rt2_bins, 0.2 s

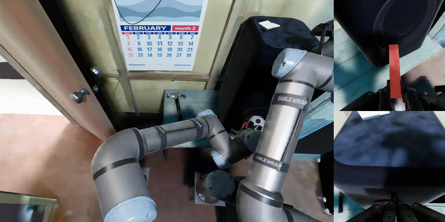R 393 -417 561, 51 2 -86, 5 -100 0, 0. L 230 -323 238, 43 -21 -88, -45 -89 -1, 21. Camera -128 31 1078, 48 3 -88, 8 -100 2

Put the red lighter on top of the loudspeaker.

0 128 128 128 128 128 128 254 132 141 148 127 126 125 255
